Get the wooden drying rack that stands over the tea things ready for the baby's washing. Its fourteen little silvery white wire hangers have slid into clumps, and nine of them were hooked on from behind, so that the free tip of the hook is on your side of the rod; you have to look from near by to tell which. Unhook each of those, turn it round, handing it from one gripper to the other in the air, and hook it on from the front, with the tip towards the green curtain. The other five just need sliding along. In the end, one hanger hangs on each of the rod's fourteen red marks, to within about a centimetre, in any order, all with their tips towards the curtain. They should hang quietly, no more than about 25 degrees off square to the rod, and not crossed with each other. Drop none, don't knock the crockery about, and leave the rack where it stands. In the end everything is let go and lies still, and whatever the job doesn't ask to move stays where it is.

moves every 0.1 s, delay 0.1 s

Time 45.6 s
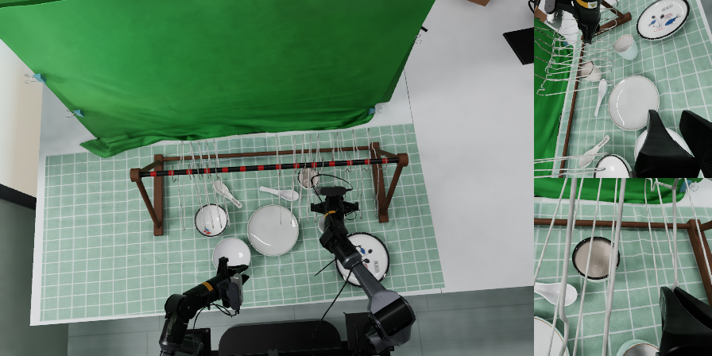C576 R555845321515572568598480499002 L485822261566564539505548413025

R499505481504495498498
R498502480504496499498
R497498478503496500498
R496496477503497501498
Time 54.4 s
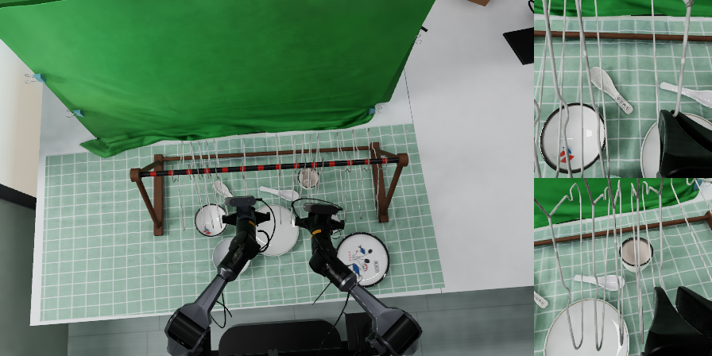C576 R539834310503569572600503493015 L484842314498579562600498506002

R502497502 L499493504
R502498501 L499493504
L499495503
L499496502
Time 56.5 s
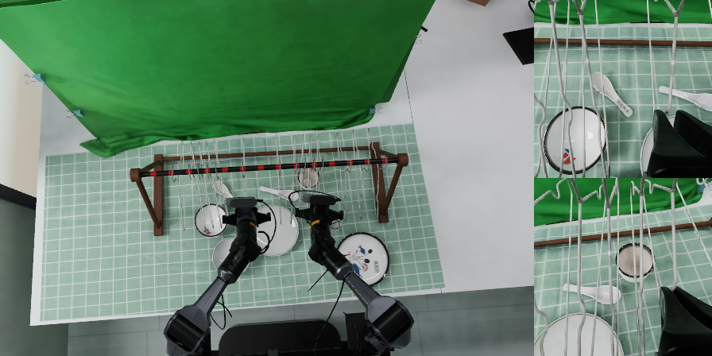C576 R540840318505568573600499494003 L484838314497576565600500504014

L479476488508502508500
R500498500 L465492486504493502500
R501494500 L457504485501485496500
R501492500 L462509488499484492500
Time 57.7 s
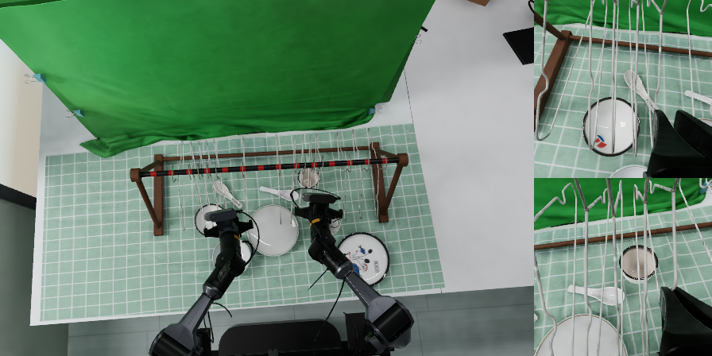C576 R539839319504568573600501494002 L469835307489572569598499518014

R501496499 L498499500
R501496499
R500498500
hold
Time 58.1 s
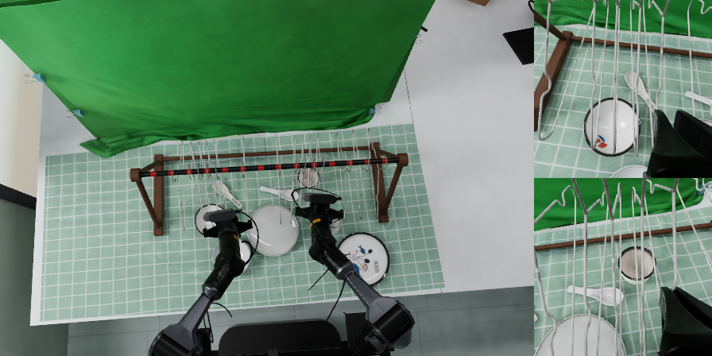C576 R540838319504568573600501494002 L469835307489572569598498518014

hold
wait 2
R502496502499500498498 L499508508
R504491505497501497498 L497516516
R508488509495501495498 L497521521
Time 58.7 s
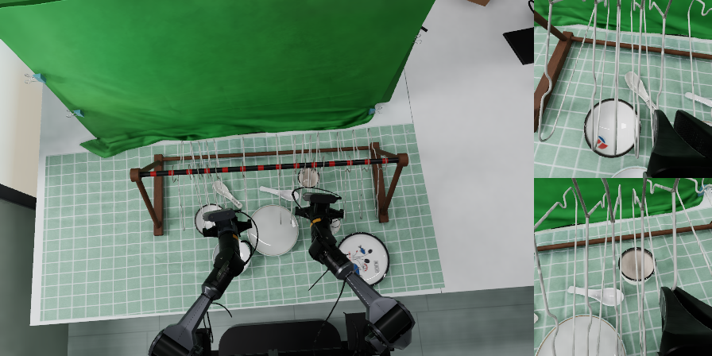C576 R540835319504568573600500494002 L468836309488571569598498519014

R511490511493501493498 L498524521
R514499512491500489498 L499518515
R516506513490499487498 L500512511
R516515509491498485498 L501506506
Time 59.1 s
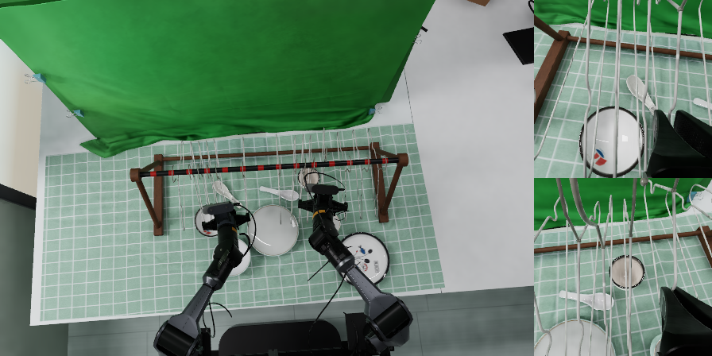C576 R543831323510572568599492493002 L467842314488571569598498519014

R516520505493497484498 L502504504
R515523499495496485498 L502503502
R515523496497496485498 L502502502
R515523491498496486498 L502502502500500500486
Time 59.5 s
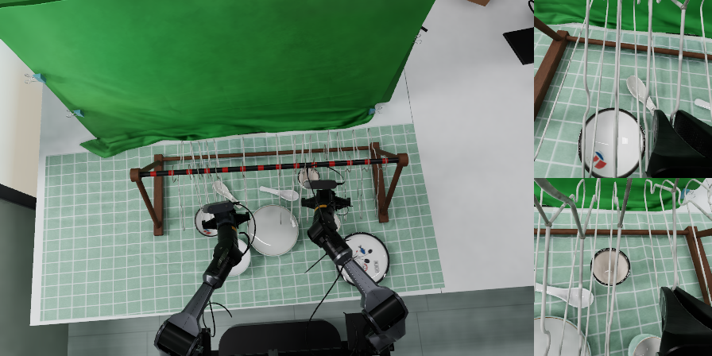C576 R549837323521575563597475497002 L467842314488571569598498518014

R513522487500496488498 L502503502500500500486
R509517484501495491498 L502502502
R504510482503495494498 L502502502
R501505480504495497498 L504499501
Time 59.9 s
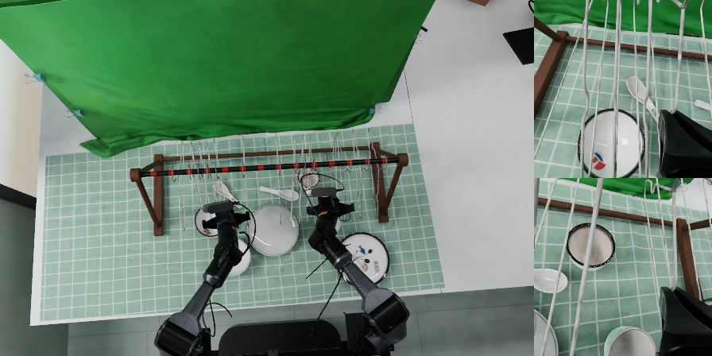C576 R554842319527573563593464501002 L467842315488571569598498519002

R499503478504495499498 L505496500
R498500477504495501498 L508496499499505501498
R497497477503496503498 L510495498499510501498
R496492474503495504498 L511495498500512501498
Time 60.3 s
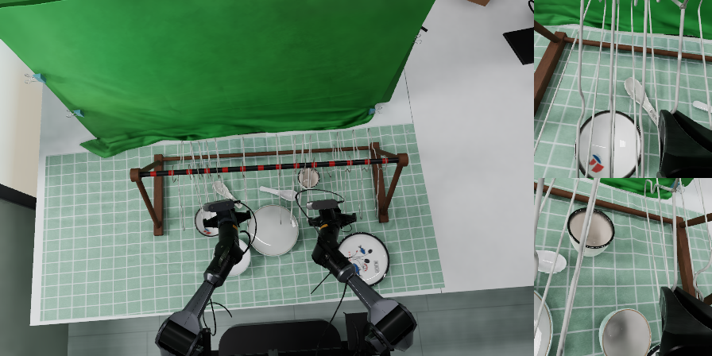C576 R554842311526570566592462504002 L468842315489571569599499517002

R496489472503494504498 L511496498501512500498
R497481462504491502498 L506496498501508499498
R499474454505488499498 L502496498501504499498
R510463446507481487498 L500496498
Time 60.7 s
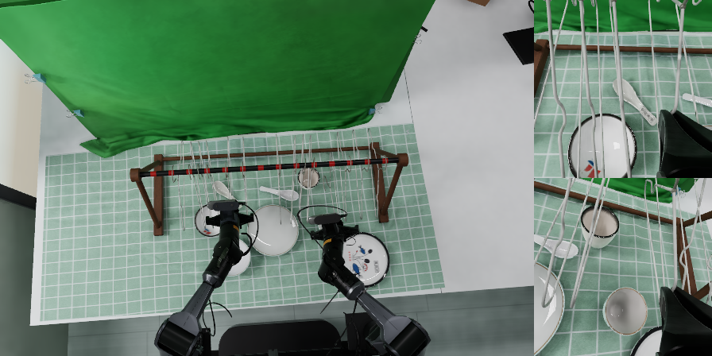C576 R553836301518568571594466509002 L471842315497572570600499506002

R522455442509475475498 L500496497
R526454450510471469498 L499496497
R524457459511469468498 L499496497
R511470470507468477498 L500496498
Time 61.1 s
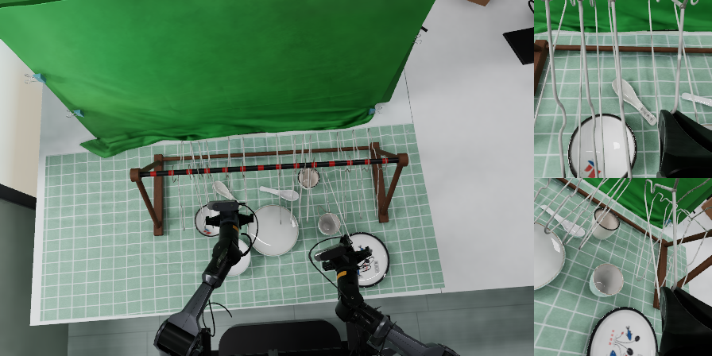C576 R558821283509558581579446530002 L471842315497571570600499505002

R499481477503467484498 L500497499
R480496479495464493498
R465507478489460499498
R455512478487459503498
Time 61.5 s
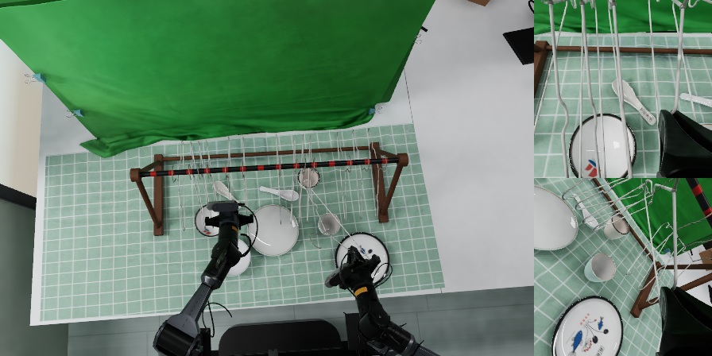C576 R558815274484560579550436558002 L471841315498571570600498505002

R450511479489460506498
R447512483492461507498
R447513486494461507498
R450514490497464507498
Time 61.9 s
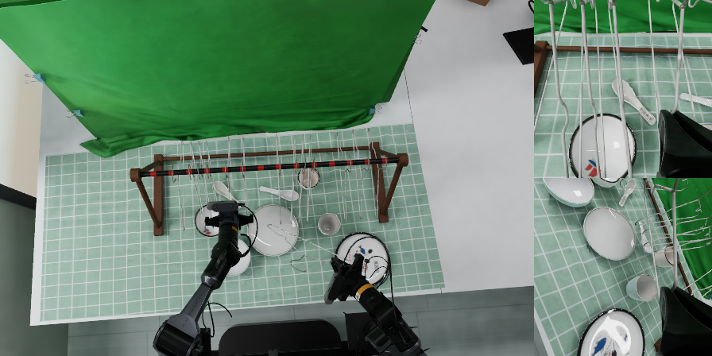C576 R546819267454567559525446581002 L471841315498571570600498505002

R454516493498467508498
R466514496499476507498
R476512498499483505498
R486511499497492502498
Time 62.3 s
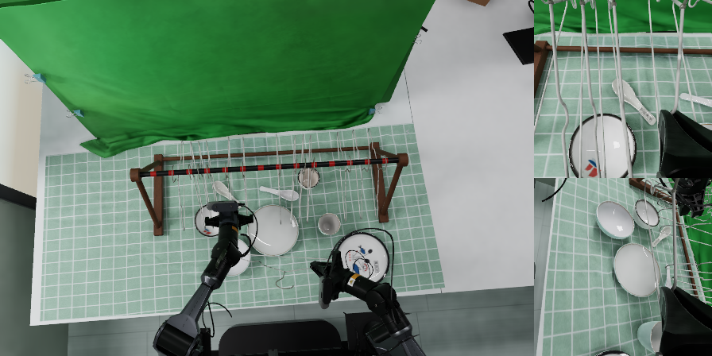C576 R532823265431563536497448585002 L471841315498571570600498505002

R493508499497497501498
R497507500497500501498
R498507500497500501498
R498507500497501501498
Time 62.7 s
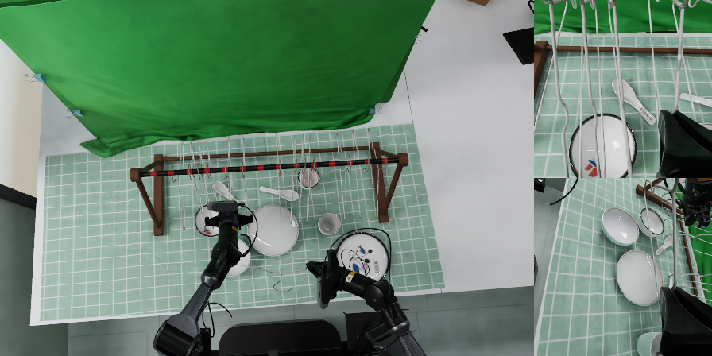C576 R530823265430562534494448585002 L471841315498571570600498505002

R499507500496501500498
R500506501497501500498
R500503501
hold
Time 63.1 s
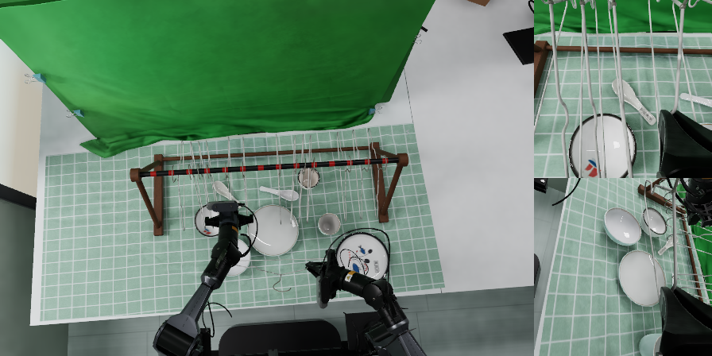C576 R530825265430563533494449586002 L471841315498571570600498505002

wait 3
L500503500499499500498
L499505500
L499505500
L499504500
L500504501
L500503501
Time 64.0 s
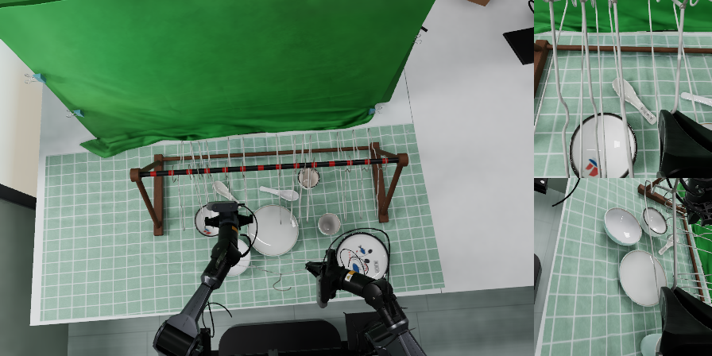C576 R530825265430563533495450586002 L471842315498571570600499505002

L500503501499500501514
L500503501499500501513
L500497494499500501509
L501490488
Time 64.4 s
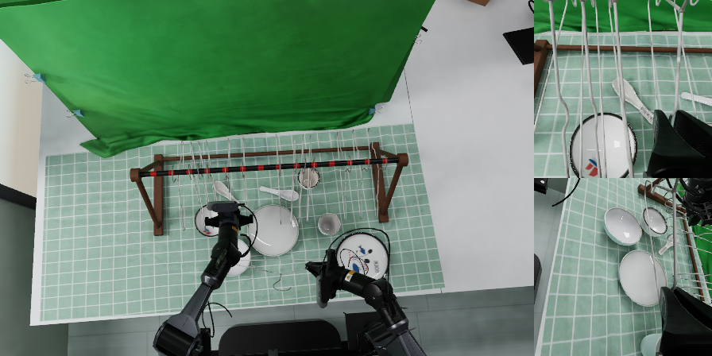C576 R530825265430563533495450586002 L471842315498571570600499505014

L503475480502506505500
L504463474505513510500
L508460463506526517500
L510463455504537522500
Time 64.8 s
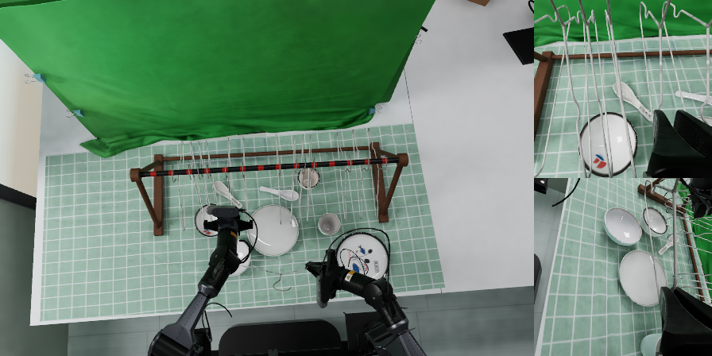C576 R530825265430563533495450586002 L472833310500568573600504496014

L512474449502544524500
L514483447501547523500
L514490447503547519512
L514493447505547516512
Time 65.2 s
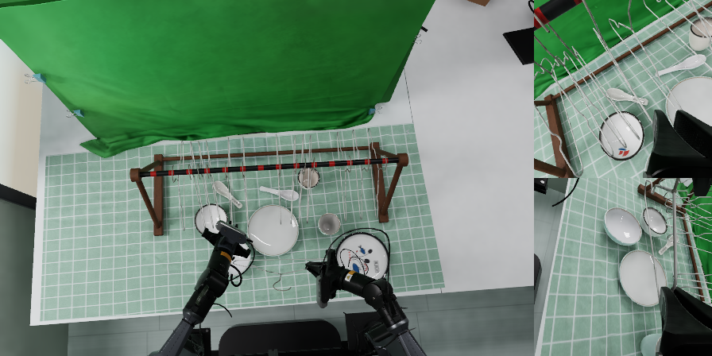C576 R530825265430563533495450586002 L476823291522568570579529447019

L515493447508546513506
L517492446510546511500
L519497444510547508500
L522501443509548505500
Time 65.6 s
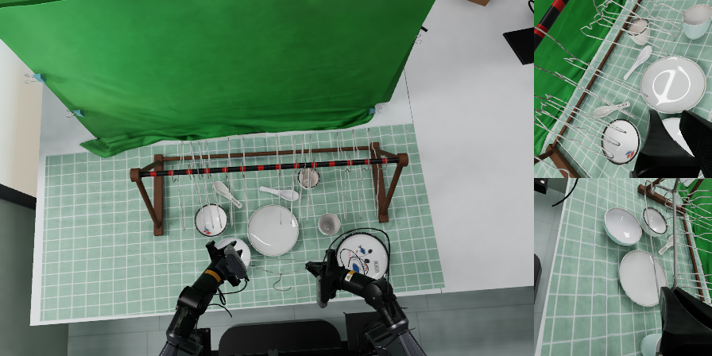C576 R530825265430563533495450586002 L479820277543566561545543422025

L522505452505541502500
L520507462502533500500
L513505477500519499500
L508504487499510499500
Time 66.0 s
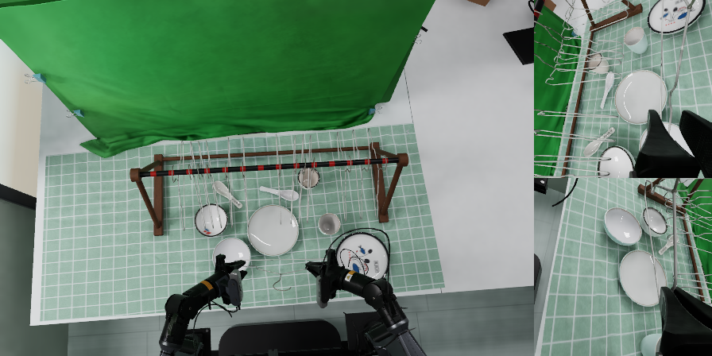C576 R530825265430563533495450586002 L484821264563565543509549413025

L505503493499504499500
L503502494498502499500
L503502495498502499500
L503501495
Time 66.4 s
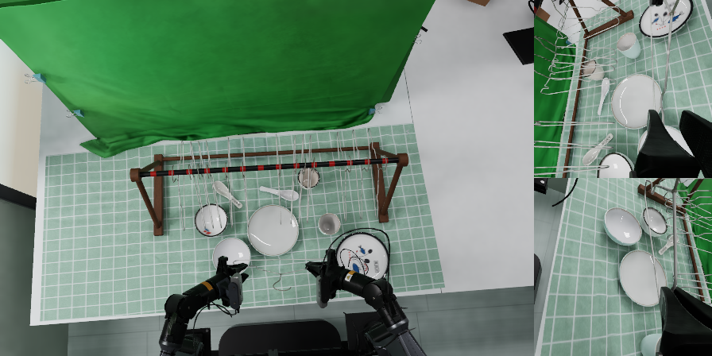C576 R530825265430563533495450586002 L485822262565564541505550413025

L502501496
L501501497
L501501498
hold
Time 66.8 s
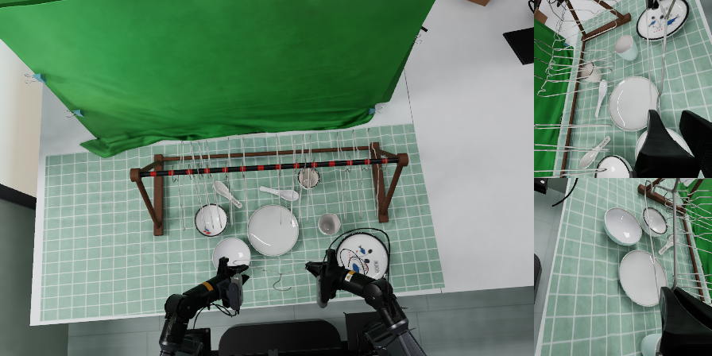C576 R530825265430563533495450586002 L485822261566564539504549413025

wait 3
L508507505
L516515510
L519519515
L519520517
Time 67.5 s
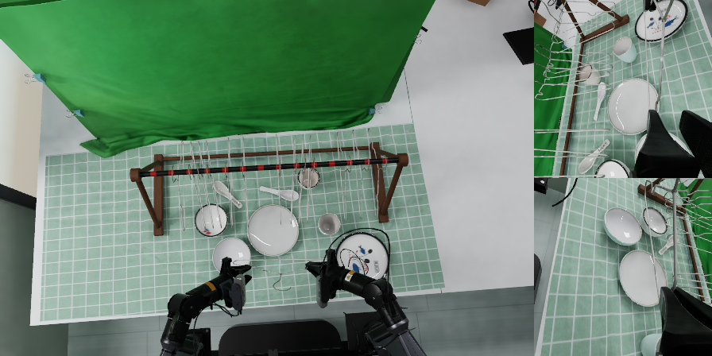C576 R530825265430563533495450586002 L489825262566564538503548413025

L514514514
L509508510
L504503507
L502502505
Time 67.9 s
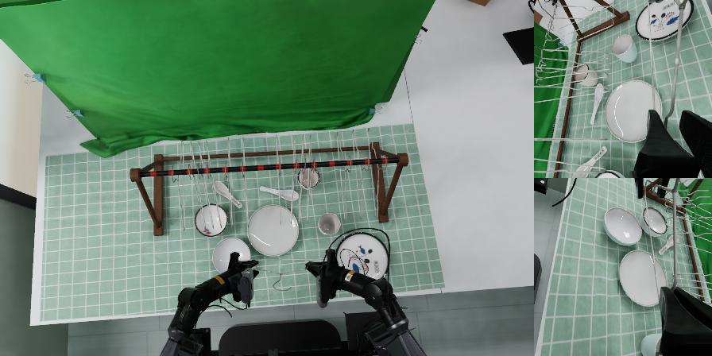C576 R530825265430563533495450586002 L492829265566565538504548412025

L501501503
L501501503
L501501503501500499475
L501501503501500499475
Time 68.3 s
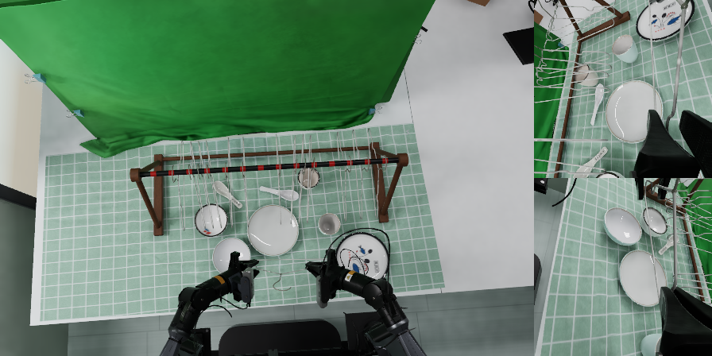C576 R530825265430563533495450586002 L493829265566564538504548412018

L501501503501500500488
L500501502
hold
hold
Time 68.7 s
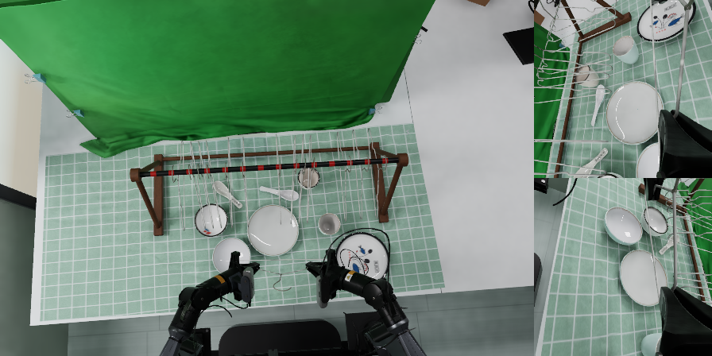C576 R530825265430564532495450586002 L493829266567564538504548413002

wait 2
R500499500500500500524
R500499500500500500524
R500499500500500500516
hold
R505494498 L500499499
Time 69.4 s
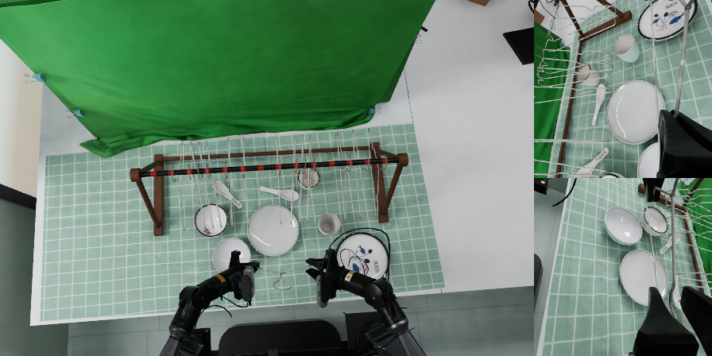C576 R530825265430564532495451587025 L493830266566564539504549413002

R511489495
R517484492
R521482489
R517490494501498496500
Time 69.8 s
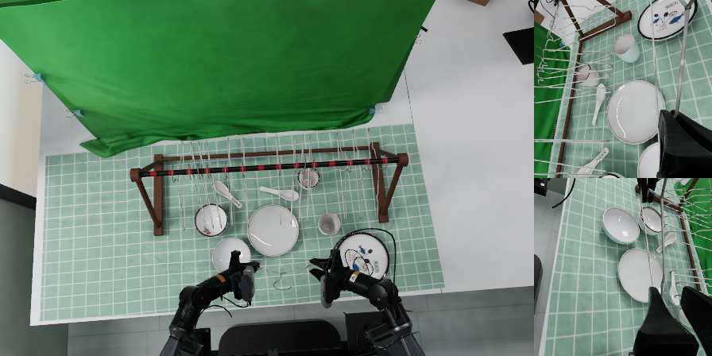C576 R535821264430563533497451587025 L493830266566564539504549413002

R511498500501496493500
R506502502501497493500 L492498498499496500498
R505503502501498495500 L484497498498493500498
R503504500500498497500 L461495496496482501498
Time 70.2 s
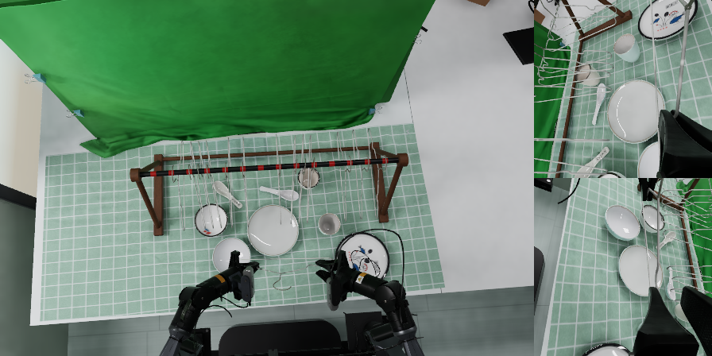C576 R537819264432565532493450586025 L491829266565564541506549413002

R502503500 L443494493493474502498
R502503500 L424492490493463503498
R501502500 L414491488493456503498
R501502500 L411490489495451503498
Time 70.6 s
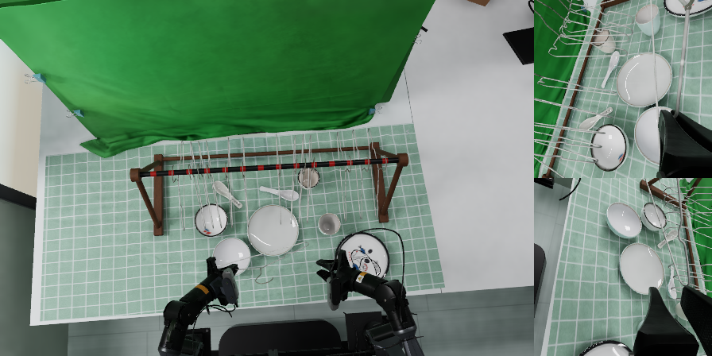C576 R538820264432566531492451587025 L470825264546568558535546419002

L412490490497449503498
L415489494499450503498
L416486497502451503498
L423486502504455502498
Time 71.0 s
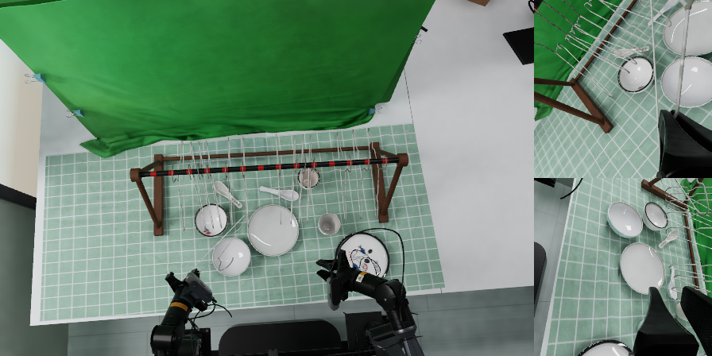C576 R538820264432567531491451586025 L442822262506570571571547448002

L429488506504458502498
L444493514502466499498
L456498523501472496498
L471507543500480489498
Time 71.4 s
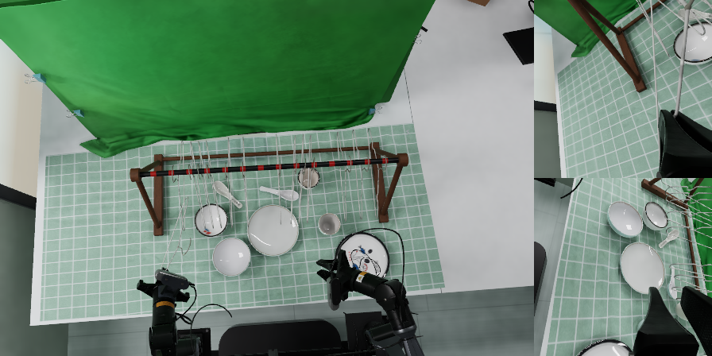C576 R538820264432567531491450586025 L424821264479570569585548478002

L481513559500484483498
L489518574501487478498
L496520583503488474498
L499519577504490476498
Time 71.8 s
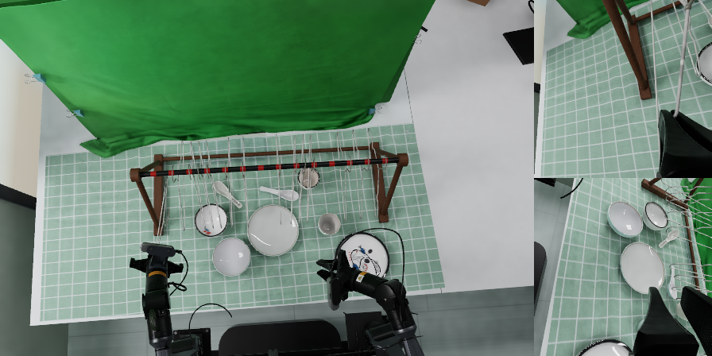C576 R538820264432567531491450586025 L419827282481577561595531491002

L500517569505492479498
L499512552505493484498
L498509541505494488498
L497508530505496491498
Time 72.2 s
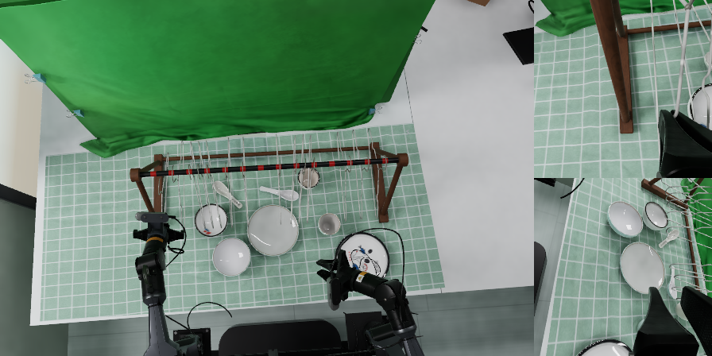C576 R538820264432567531491450586025 L420835303493580560600509500002

L496509526505496493498
L495509521504497495498
L495509518504497496498
L495504512504498498498
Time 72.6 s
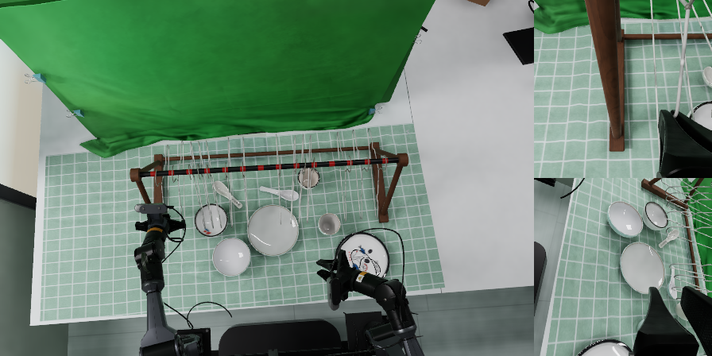C576 R538820264432567531491451586025 L420840310498579562600500503002

L495499508504498500498
L495497505503499500498
L496498503
L496499503
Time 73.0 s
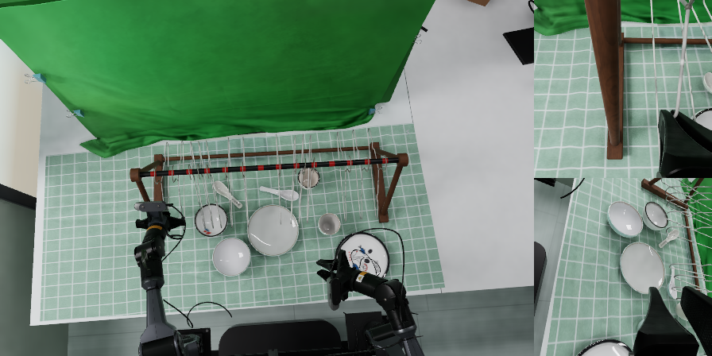C576 R538820264432567531491451586025 L420841312499577563600498504002

L496499502
L496499502
L497499502
hold
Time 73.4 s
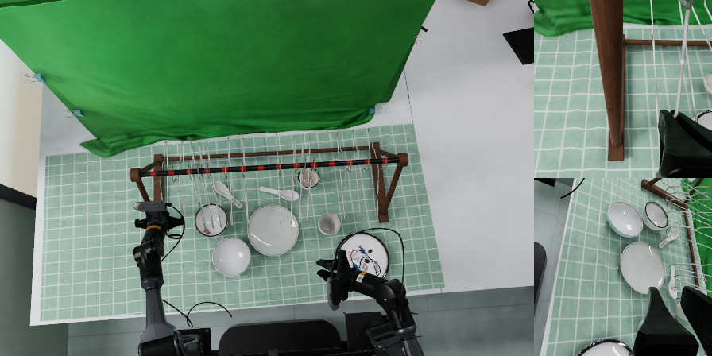C576 R538820264432567531491451586025 L419841312498577564600498505002

hold
hold
hold
L500503501
L499506501
